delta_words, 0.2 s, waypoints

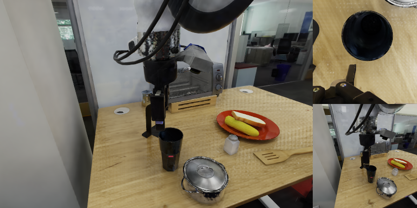R 12 209 355, 4 100 8, -14 9 -99, 88. Camera 414, -1 42 91, 100 3 0

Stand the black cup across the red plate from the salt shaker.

R right 13 down 6 tipaway 1 cw 1 tipleft 1
